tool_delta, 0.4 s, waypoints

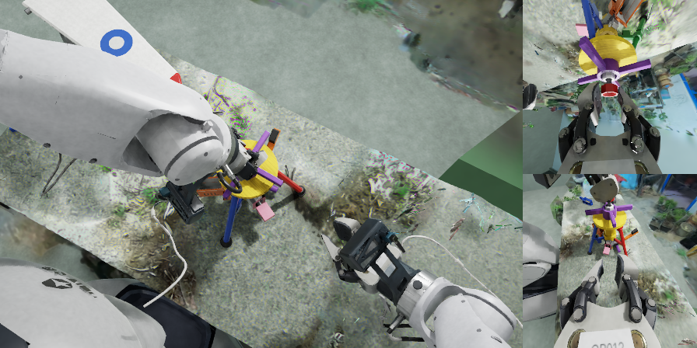R 111 755 175, -69 34 64, 68 0 73, 21. L -25 731 300, 30 92 27, -62 -3 78, 28. Camera 956, 0 94 34, 100 0 0

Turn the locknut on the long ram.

R500500500500500500501 L502500506500500500472
